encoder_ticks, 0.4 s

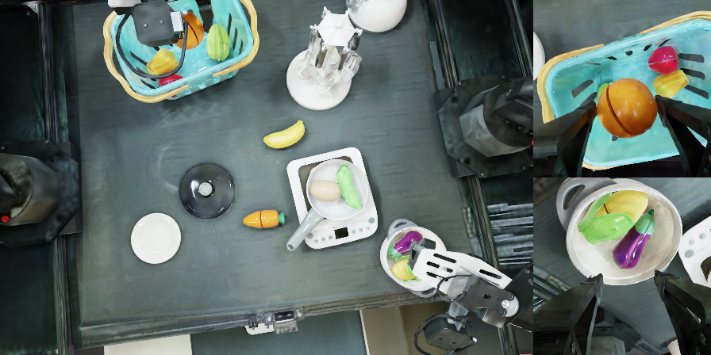R joints 54 3 27 -9 69 -2, -221 -270 90, 22 2 -97, 47 88 12, 50. L joints 34 14 -6 -11 83 124, 208 97 177, -18 -8 -98, -2 100 -8, 58. Camera -132 11 712, 14 -2 -99, -14 -99 0
2659,2085,2354,1941,2834,2021,50,2430,2204,1978,1926,2992,3456,58

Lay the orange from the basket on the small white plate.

2658,2092,2361,1939,2830,2029,50,2295,2015,2206,1942,2934,3339,18
